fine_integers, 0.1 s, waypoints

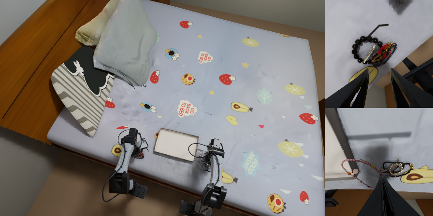R 326 -213 99, -3 3 -100, -4 -100 -3, 4. L 233 284 104, -3 -1 -100, -71 -70 3, 47. Camera 42 16 1375, 41 13 -90, 31 -95 0
32647,-21345,9886,-31089,574,532,378,23271,28370,10385,28801,-12051,-417,4745

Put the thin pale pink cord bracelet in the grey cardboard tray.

35525,-17256,10886,-30831,2300,595,0,22762,27995,10985,29898,-9534,-93,5441
